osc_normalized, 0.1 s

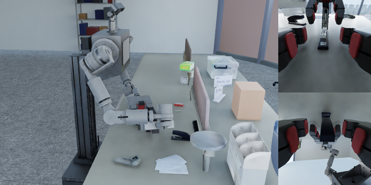R 348 -176 53, -25 84 -47, -96 -29 1, 106. L 312 -67 36, 32 -92 -22, -95 -32 -5, 106. Base. Head -7 49. Camera 491 -1763 868, -13 93 -34, 99 13 0

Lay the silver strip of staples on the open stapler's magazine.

[0.015, -0.073, 0.034, 0.000, 0.000, 0.000, -1.00, 0.006, 0.095, 0.031, -0.001, -0.005, 0.038, -1.00, 0.000, 0.000, -0.002, 0.000, 0.000]
